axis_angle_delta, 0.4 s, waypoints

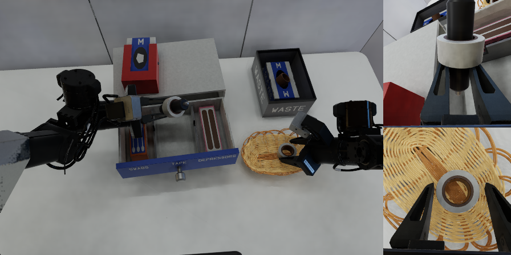R 310 -263 44, 39 47 -79, 77 -64 0, 57. L 371 28 166, 22 -95 -23, -87 -9 -48, 24. Camera 43 -8 686, 47 -2 -88, -5 -100 0

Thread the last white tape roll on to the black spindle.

right position: -0.1 0.1 -0.9; rotation: -0.09 0.77 0.64 0.2; gripper: 3.3
left position: 0.0 0.0 0.0; rotation: -0.50 -0.49 -0.71 0.1; gripper: 1.2
